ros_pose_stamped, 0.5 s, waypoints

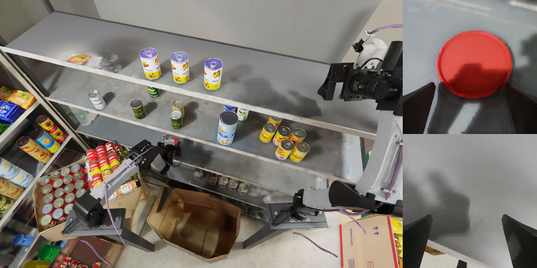R 272 -436 737, 84 3 -54, 3 -100 0, 87. L 498 166 22, 93 1 -36, 0 -100 -4, 87. Camera -187 -7 1199, 55 -2 -83, -3 -100 0
right_pose: {position: {x: 0.2717, y: -0.4360, z: 0.7368}, orientation: {x: -0.877, y: -0.013, z: -0.480, w: 0.009}}
right_gripper: {position: 0.0870}
left_pose: {position: {x: 0.4981, y: 0.1664, z: 0.0220}, orientation: {x: -0.826, y: 0.013, z: -0.564, w: 0.016}}
left_gripper: {position: 0.0870}

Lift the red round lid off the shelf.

right_pose: {position: {x: 0.2717, y: -0.4360, z: 0.7369}, orientation: {x: -0.877, y: -0.013, z: -0.480, w: 0.009}}
left_pose: {position: {x: 0.5145, y: 0.1628, z: 0.0215}, orientation: {x: -0.837, y: 0.004, z: -0.548, w: 0.005}}
